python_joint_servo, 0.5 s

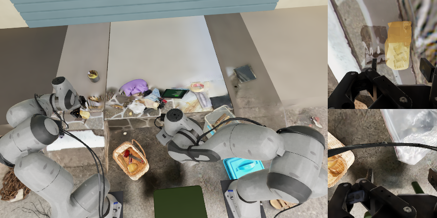R joints 9 -7 44 -144 7 139 -122, 277 -22 327, 1 0 -100, -16 -99 0, 86. L joints 43 32 -29 -112 23 138 110, 592 549 232, -1 0 -100, 95 -32 0, 70. Camera -100 46 1378, 50 -3 -87, -9 -100 -2
right.servo_j([0.155, -0.130, 0.772, -2.516, 0.129, 2.427, -2.137])
right.gripper.move(0.086)
left.servo_j([0.748, 0.556, -0.498, -1.951, 0.396, 2.407, 1.928])
left.gripper.move(0.070)

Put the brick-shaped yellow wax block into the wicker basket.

right.servo_j([0.157, -0.152, 0.764, -2.532, 0.153, 2.426, -2.144])
right.gripper.move(0.087)
left.servo_j([0.744, 0.569, -0.491, -1.939, 0.400, 2.407, 1.921])
